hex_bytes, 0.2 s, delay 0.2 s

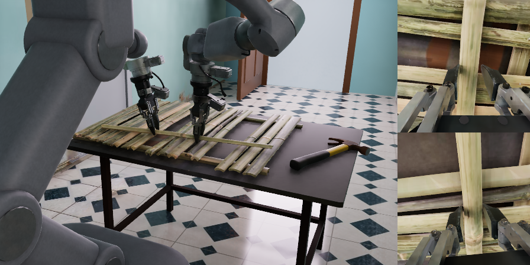R 7 445 1241, -3 100 2, -35 1 -94, 33. L -139 440 1297, 25 97 -7, -28 0 -96, 33. Camera 483, 0 32 95, 100 -1 0

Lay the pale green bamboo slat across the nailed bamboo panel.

8017F87117F78028047DA81E8127188127F67B37E7
